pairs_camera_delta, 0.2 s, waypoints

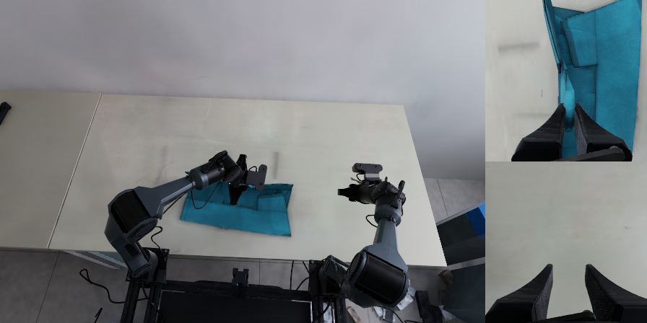R 381 103 968, 1 7 100, 100 6 -2, 37. L 4 77 973, 23 29 93, -19 95 -25, 11. Camera 1044, 1 -47 -88

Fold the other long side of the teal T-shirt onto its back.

R: position x=+0 y=+0 z=+0 rotation rx=+0.0 ry=+0.1 rz=+0.0 grip=+1 | L: position x=-3 y=+33 z=+9 rotation rx=+4.6 ry=+1.2 rz=-0.6 grip=-11
